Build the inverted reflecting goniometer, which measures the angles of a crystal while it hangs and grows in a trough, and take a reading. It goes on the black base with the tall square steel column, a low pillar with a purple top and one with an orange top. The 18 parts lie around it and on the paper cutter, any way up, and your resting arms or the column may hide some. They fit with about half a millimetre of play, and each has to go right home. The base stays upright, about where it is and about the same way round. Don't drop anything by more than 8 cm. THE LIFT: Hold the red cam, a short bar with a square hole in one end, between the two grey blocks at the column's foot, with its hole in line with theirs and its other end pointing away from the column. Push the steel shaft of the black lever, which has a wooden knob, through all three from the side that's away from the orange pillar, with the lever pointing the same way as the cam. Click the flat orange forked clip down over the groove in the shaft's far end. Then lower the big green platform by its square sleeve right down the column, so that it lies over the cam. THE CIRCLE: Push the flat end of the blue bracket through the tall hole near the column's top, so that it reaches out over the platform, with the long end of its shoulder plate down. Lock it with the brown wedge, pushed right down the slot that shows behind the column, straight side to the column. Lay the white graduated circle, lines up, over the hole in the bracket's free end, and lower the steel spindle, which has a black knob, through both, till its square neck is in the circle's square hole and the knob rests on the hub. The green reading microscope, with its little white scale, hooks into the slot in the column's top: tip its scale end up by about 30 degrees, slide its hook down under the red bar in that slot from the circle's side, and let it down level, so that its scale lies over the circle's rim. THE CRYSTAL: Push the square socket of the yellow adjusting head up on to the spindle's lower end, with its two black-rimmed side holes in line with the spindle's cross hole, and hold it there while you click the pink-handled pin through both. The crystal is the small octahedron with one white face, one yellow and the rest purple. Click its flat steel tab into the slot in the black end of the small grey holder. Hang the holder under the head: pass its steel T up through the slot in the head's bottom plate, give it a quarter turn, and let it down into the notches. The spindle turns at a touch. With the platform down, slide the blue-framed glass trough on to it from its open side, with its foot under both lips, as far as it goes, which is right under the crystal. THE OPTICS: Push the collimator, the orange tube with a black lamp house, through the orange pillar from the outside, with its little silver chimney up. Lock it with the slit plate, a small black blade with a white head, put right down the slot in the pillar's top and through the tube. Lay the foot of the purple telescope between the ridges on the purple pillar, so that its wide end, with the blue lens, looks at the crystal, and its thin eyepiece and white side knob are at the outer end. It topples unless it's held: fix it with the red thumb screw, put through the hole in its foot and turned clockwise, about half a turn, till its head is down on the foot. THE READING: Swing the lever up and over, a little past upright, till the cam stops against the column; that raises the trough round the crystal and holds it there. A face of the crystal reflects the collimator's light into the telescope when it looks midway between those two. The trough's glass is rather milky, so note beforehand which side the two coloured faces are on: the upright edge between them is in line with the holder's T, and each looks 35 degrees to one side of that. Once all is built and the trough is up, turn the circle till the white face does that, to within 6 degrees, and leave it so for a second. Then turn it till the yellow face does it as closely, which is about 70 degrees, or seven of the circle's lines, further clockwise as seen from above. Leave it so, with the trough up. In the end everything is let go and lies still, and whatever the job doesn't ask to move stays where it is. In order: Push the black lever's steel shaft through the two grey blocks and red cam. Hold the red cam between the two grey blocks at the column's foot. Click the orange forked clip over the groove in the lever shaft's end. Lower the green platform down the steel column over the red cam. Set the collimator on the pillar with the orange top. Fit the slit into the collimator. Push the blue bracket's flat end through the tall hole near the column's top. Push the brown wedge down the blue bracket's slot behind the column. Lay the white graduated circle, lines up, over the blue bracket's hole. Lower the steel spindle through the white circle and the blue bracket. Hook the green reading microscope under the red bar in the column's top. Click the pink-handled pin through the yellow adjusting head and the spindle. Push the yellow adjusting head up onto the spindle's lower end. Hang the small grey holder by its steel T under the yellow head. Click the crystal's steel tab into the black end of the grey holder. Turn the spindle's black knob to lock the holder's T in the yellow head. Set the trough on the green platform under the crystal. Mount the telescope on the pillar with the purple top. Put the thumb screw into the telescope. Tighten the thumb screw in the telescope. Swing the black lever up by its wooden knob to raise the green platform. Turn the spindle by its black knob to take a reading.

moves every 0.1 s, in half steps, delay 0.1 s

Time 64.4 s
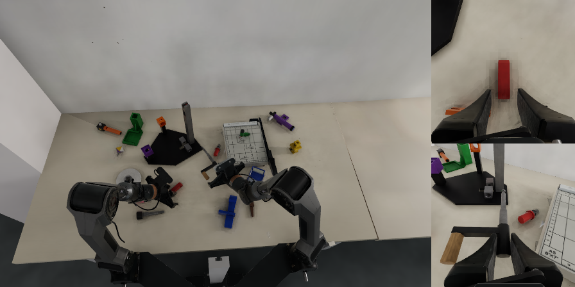C559 R506745368452551571584502555017 L460757346540586533568497426033

L511508516
L511504513
L507500511
L505498508
L503496507
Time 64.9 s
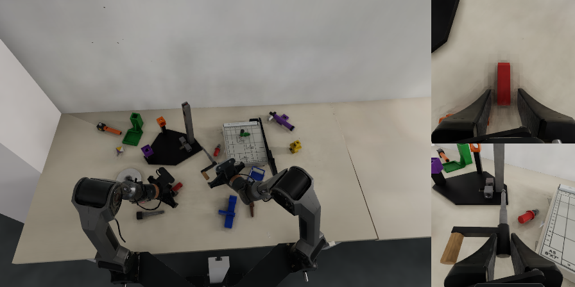C559 R506745368452551571584502555017 L461759347540586533568497426033

L503496507
L503496507
L503496507
L503496507
L503496507
L503496507
L503496507
L503496507
L503496507
L501496505
L502498504
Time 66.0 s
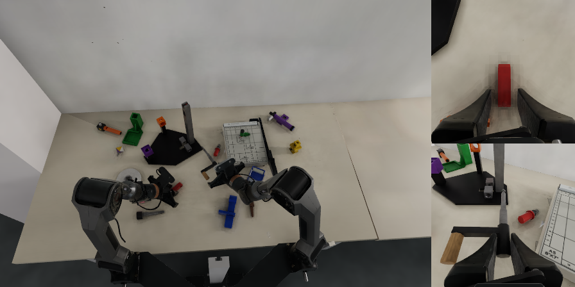C559 R506745368452551571584502555017 L461758347540585534567498426033

hold
hold
L500500500500500500467
L499500502500500500467
L500500500500500500482
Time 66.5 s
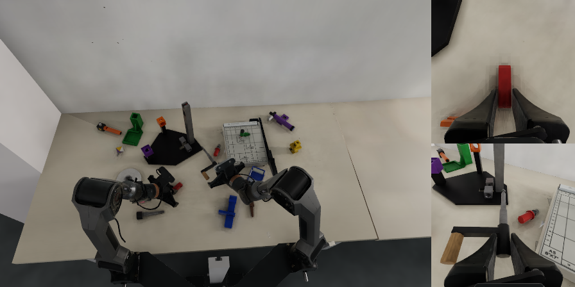C559 R506745368452551571584502555017 L462758348540585534568498426015

L500500500500500500485
L500500500500500500485
L500500500500500500485
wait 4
L500480500
L500460500
L496444521506498501490
L491440546513498506490
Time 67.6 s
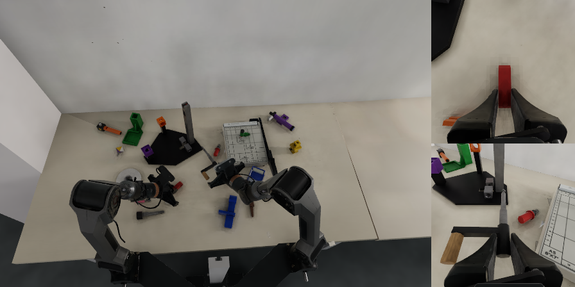C559 R506745368452551571584502555017 L462754348541584534567497426015

L483444567520494510490
L478450578524490510490
L477454580524490510490
L473456582525490513490
L471458583525488513490
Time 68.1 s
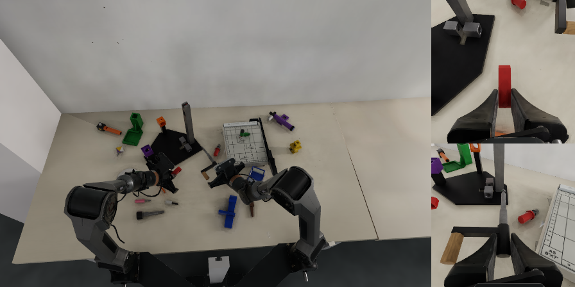C559 R506745368452551571584502555017 L461745363536580548569511429015

L468462584522488514490
L461466579518486516490
L454466575517484518490
L449466572516482519490
L442466568510480525490
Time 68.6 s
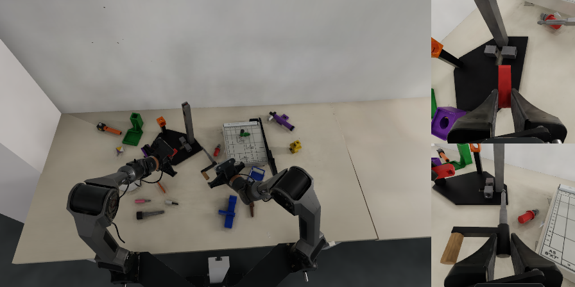C559 R506745368452551571584502555017 L456738378526575560572527436015

L434466563505478526490
L436468552502478524490
L439472535494480525490
L455480517487488518490
L455480508478488517490
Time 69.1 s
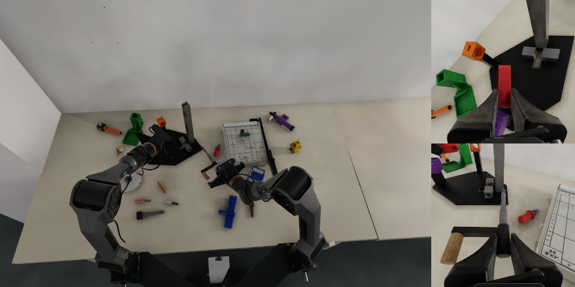C559 R506745368452551571584502555017 L445731391505576565573542446015

L478490498469496509490
L495496490460502504490
L521514489459514494490
L541526490462520486490
L553542502469524479490
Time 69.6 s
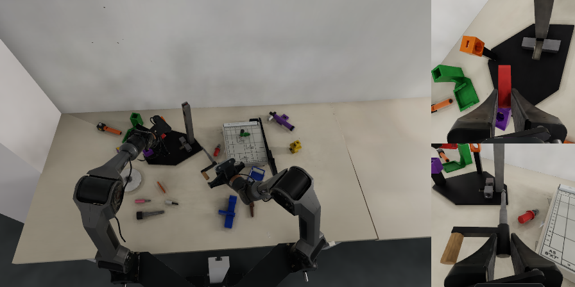C559 R506745368452551571584502555017 L446730391505587548570532436015

L558552509472524473490
L539538509482518480490
L533534511488516481490
L531532514490514482490
L529530518493514481490
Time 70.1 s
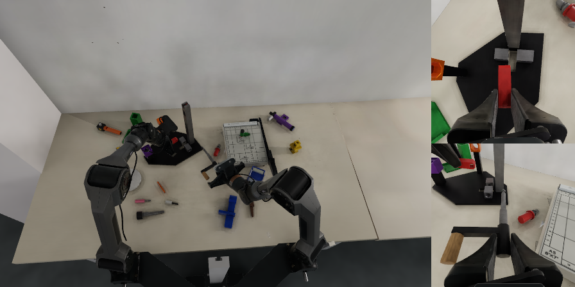C559 R506745368452551571584502555017 L456739393524591533563511423015

L523526512492510486490
L518518509494508487490
L515514509496506488490
L512510507497506489490
L510508506497506489490
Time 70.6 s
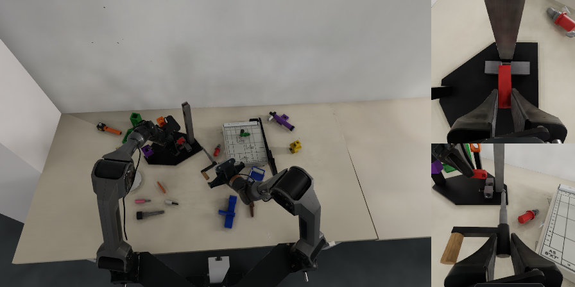C559 R506745368452551571584502555017 L462746397535589528558503419015

L510506503496506491490
L507506504498504492490
L507506504498504492490
L506504501498504492490
L503500499497504493490
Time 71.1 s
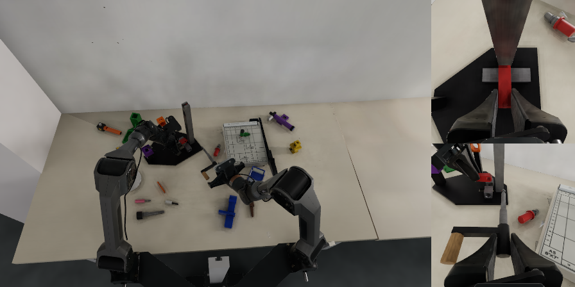C559 R506745368452551571584502555017 L464748399540587527556500417016

L499496497
L497494498
L497494498
L497494498
L496496495
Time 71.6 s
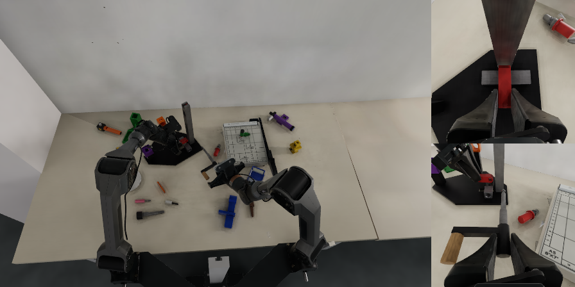C559 R506745368452551571584502555017 L465748399542587526555499416016

L496496495
L496496495
L496496495
L496496495
L496496495
L498496496
L499496497
L500496500
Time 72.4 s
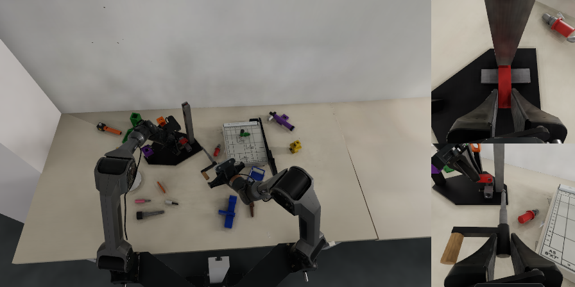C559 R506745368452551571584502555017 L464748398542587525555498416016

L500496500
L500496500
L500496500
L500496500
L500496500
L500496500
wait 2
L498500499
L497506498
L497508498
L497508498
L498508496
L498508496
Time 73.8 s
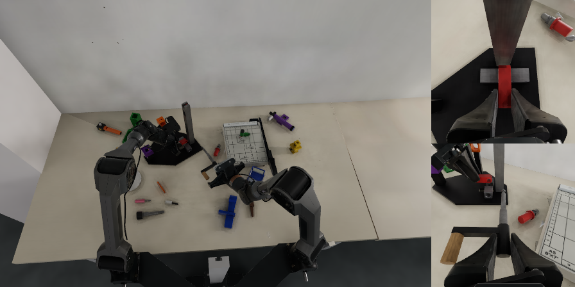C559 R506745368452551571584502555017 L464748398543587525554497416016

L498506496
L498506499
L497506501
L498504499
L498504499
L498506499
L498504499
L498504499
L498506499
L498506499
L498504499
L498506499500496500490
L497508501
L497508501
L497506501
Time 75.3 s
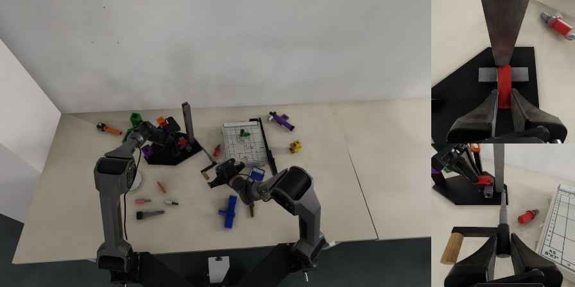C559 R506745368452551571584502555017 L464749398543587525555497416016

L496508500
L496506500
L497504501
L497502501
hold
L499502502
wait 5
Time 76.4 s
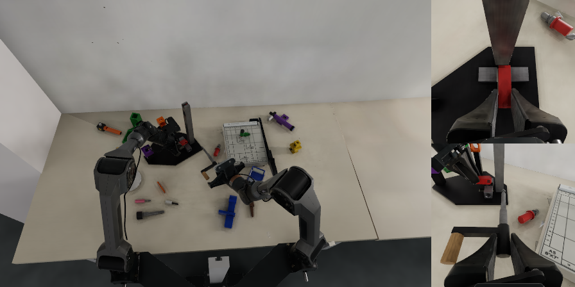C559 R506745368452551571584502555017 L464749398543587525555497417016

hold
L498506499
L498512499
L498514499
L498516499
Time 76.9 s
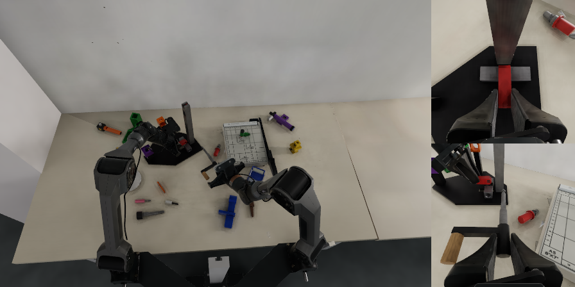C559 R506745368452551571584502555017 L464750398542587526556497417016

L501522498
L501522498
L501518498
L500516496
L500516496
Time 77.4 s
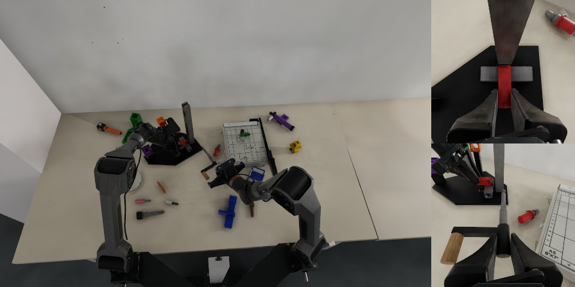C559 R506745368452551571584502555017 L464750398542586527556498417016

L500516496
L500516496
L500516496
L500516496
L500516496
L500516496
L500514496
L500514496
L500512496
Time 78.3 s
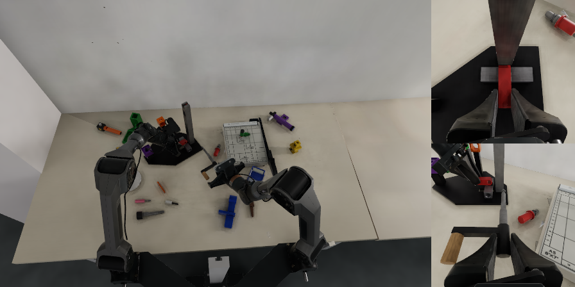C559 R506745368452551571584502555017 L464751398543586527556498417016

L500512496
L499512495
L499512495
L499512495
L500512496
L500512496
L499512495
L498502496
L499492497499500502490
L500484496
L499476495497502501490
L498478496
L499478497
L500480500
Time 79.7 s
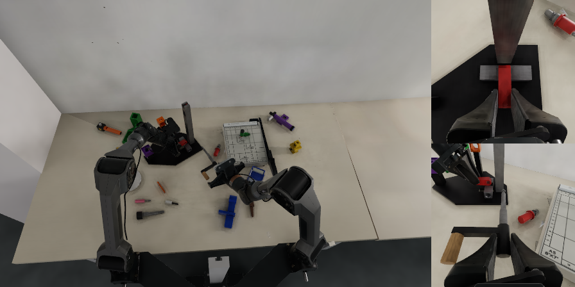C559 R506745368452551571584502555017 L463750398542587525556497417016

L501478503
L501478503
L501478503
L501478503
L501478503
L502482504
L500486504
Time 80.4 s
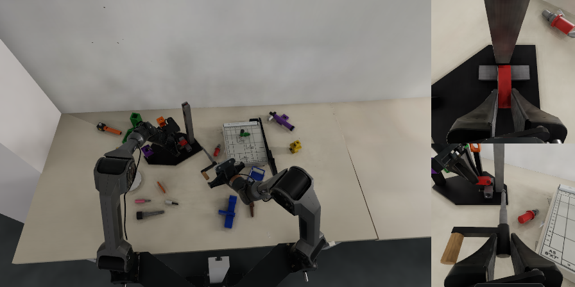C559 R506745368452551571584502555017 L464749398543587525555497417016

L501492503
hold
hold
hold
hold
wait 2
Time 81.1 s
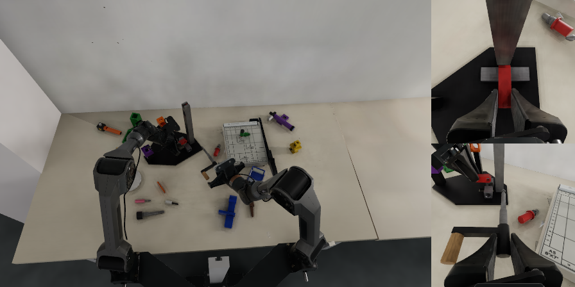C559 R506745368452551571584502555017 L464748398543587526555497417016

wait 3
L500506500
L499510502
L499510502
L500510500
L500510500
L501510498
L501510498
L501510498
L501510498
L501510498
L500508500
L500508500
L500508500
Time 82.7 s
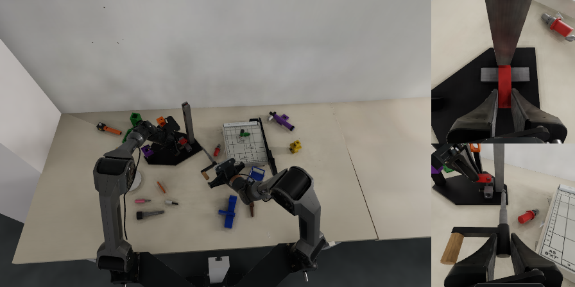C559 R506745368452551571584502555017 L464748398543587525555497417016

L500506500
L500504500
L500504500
L500504500
L500504500
L500504500
L500504500
L500504500
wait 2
L497506501
L497510501
L499508502
L501506503
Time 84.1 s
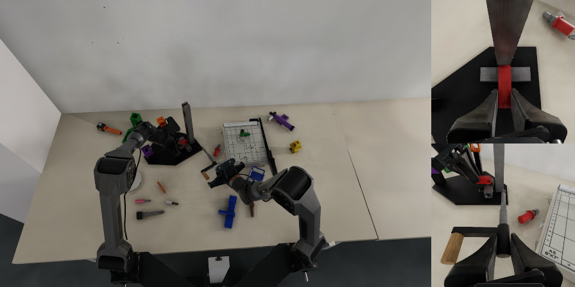C559 R506745368452551571584502555017 L464750398543587525555497417016

L503504499
L503500499
L501500498
L500500496
L498500496
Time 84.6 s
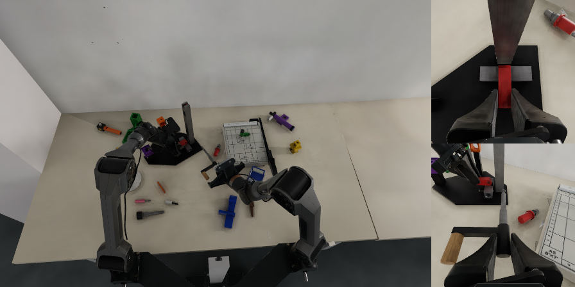C559 R506745368452551571584502555017 L464751398543587525556497417016

L495498497
L496498500
L497498501
L499496502
L500496504
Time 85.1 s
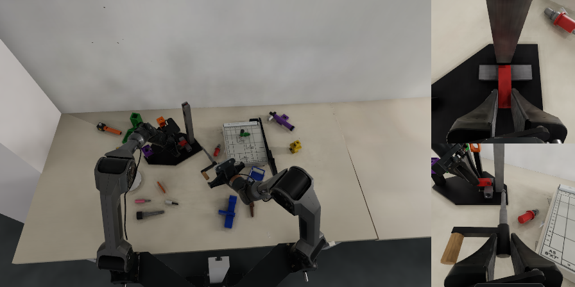C559 R506745368452551571584502555017 L463751398542587526555497417016

L502498504
L505498503
L504498500
L504496500
L501496498
L499498497
hold
L498498499
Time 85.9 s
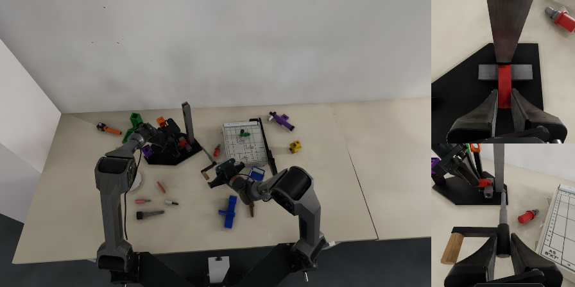C559 R506745368452551571584502555017 L463752398542587525556497417016

L499496502
L499496502
L502500501
L502504501
hold
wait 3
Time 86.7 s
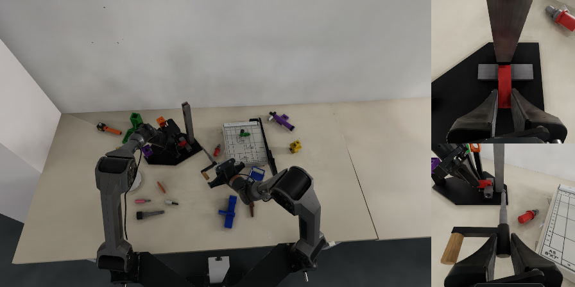C559 R506745368452551571584502555017 L464753398543587525555497417016

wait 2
L499506502
L499512502
L500516500
L500512500
L500508500
L498504499
hold
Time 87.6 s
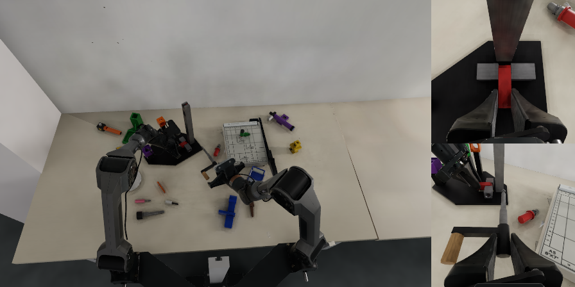C559 R506745368452551571584502555017 L464754398543587525555497417016

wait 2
L498504499
L497506501
L499504502
L498502503
L501498503
L502496504
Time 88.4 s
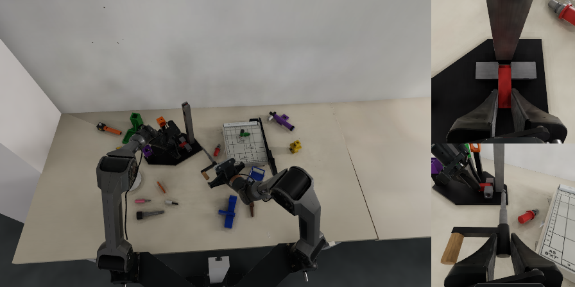C559 R506745368452551571584502555017 L464755398543587525555497417016

L503496502
L503496502
L503496499
L501496498
L498498499
L497496498
L497496501
L501496503
L502496501
L502494501
L502494501
L501494503
L501494503
L501494503
L502494501
L502494501
L501496503
L501496503
L499494502
L500496500
L502496501
L500494500
L499494502
L499494502
L500494500
L500494500
L500494500
L500494500
L500494500
L500494500
L500494500
L500494500
L501494503
L499494502
L499494502
L499494502
L501492503
L501492503
L500492504
L500490504
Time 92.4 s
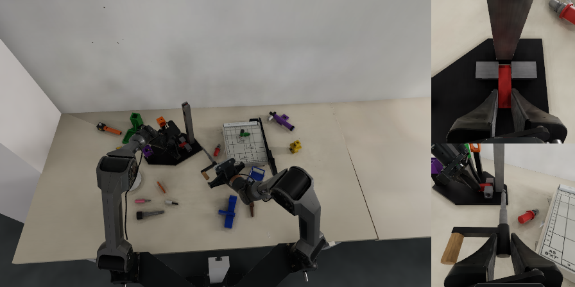C559 R506745368452551571584502555017 L464755398543587525555497417016

L500492504
L499494502
L499494502
L499496502
hold
L499498502
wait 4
R480518502501498498490
R466532503502498497490
R460538504
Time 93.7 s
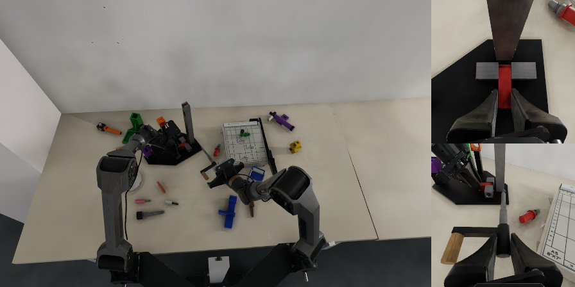C559 R504747368452552571583501555017 L464755398543587525555497417016

R470526503
R476520504504500498490
R479518504
R480518502505500496490
R484516500
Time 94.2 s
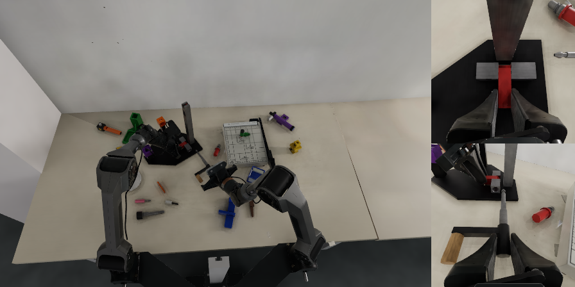C559 R498753369453552571583499556017 L464755398543587525555497417016

R486514501
R487512502
R487512502
R487512502504500498490
R490508501
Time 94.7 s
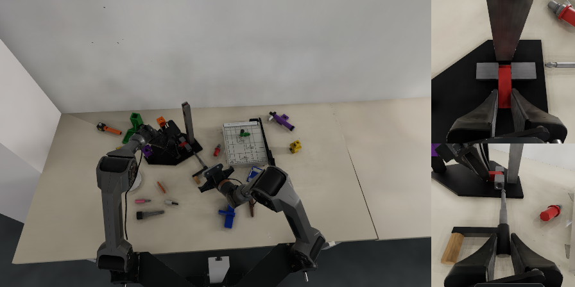C559 R496756368454552572583497555017 L464755398543587525555497417016

R493504500
hold
hold
hold
hold
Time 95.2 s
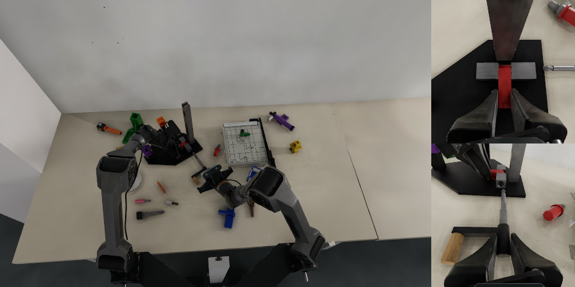C559 R495757368454552572583496555017 L464755398543587525555497417016

R495496501498498503490
R491494499495498509490
R491494504495498509490
R486496508496498507490
R488498512
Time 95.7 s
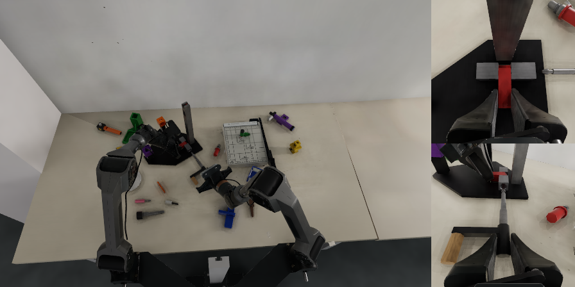C559 R493756369452551571583499556017 L464755398543587525555497417016

R495500509
R501506503
R503508499
R503506499
R503506499
R503506499
R503506499
R503506499
R503506499
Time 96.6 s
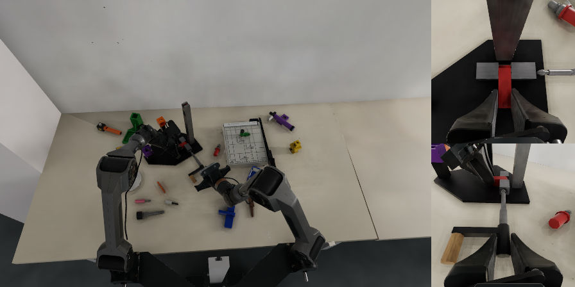C559 R492756370451550571583500556017 L464755398543587525555497417016

R503504499
hold
hold
hold
R495500509
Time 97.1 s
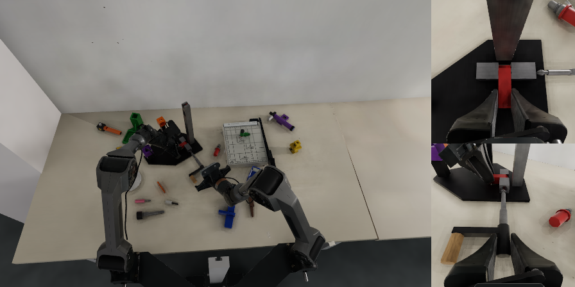C559 R493756370451551571583501556017 L464755398543587525555497417016

R491500515
R487500518
R491500511
R492500509
R493500512
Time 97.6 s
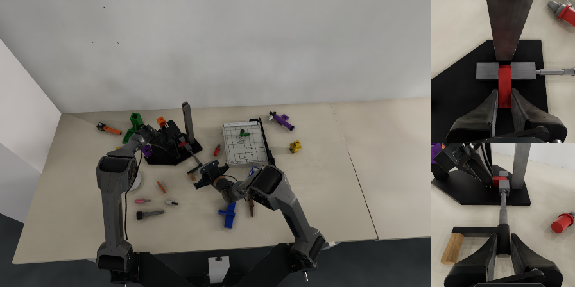C559 R491756372451551571583502556017 L464755398543587525555497417016

R491500515
R491500515
R492500509
R495500504
hold
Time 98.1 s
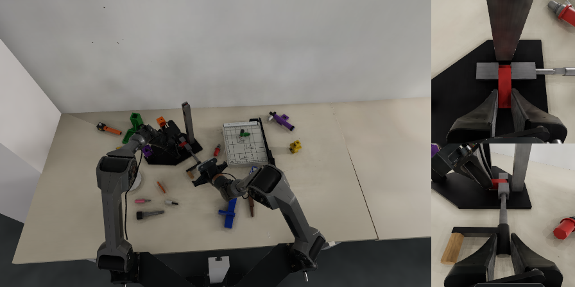C559 R489756374451551571583502556017 L464755398543587525555497417016

hold
R492500509
R487498518
R488498521
R489500519
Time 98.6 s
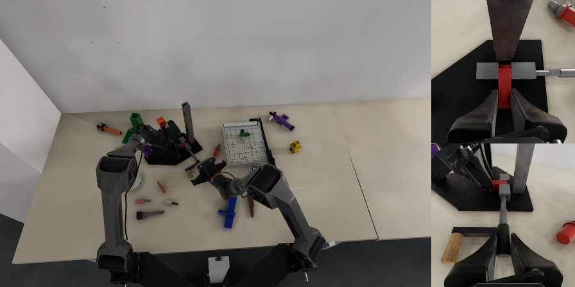C559 R488756377451551571583501556017 L464755398543587525555497417016

R491500515
R493500512
R493500512
R492498514
R491498511
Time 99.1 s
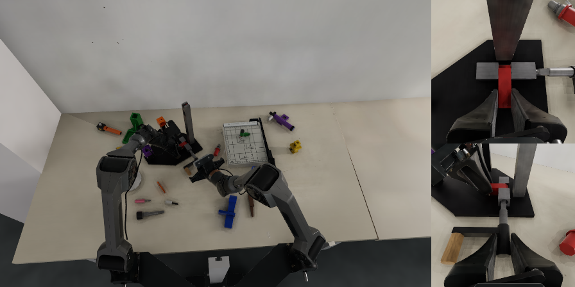C559 R486756379451551571583501556017 L464755398543587525555497417016

R494498506
hold
hold
hold
R490498513
R484498523
